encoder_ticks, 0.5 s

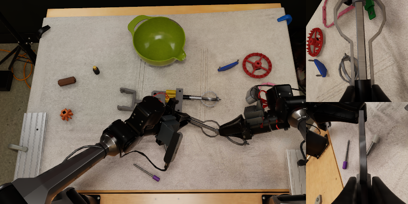R joints 4 79 -40 57 -64 -37, 208 -130 132, -6 90 -42, 63 -29 -72, 14. L joints -43 77 -40 9 17 75, 244 -18 132, 32 -72 -62, -66 30 -69, 15. Camera -33 17 968, 37 6 -93, 0 -100 -7
2096,2951,1593,2691,1314,1622,14,1558,2927,1598,2147,2237,2901,15

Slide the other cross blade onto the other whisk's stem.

2097,2951,1593,2691,1313,1622,0,1524,2941,1587,2138,2219,2877,0
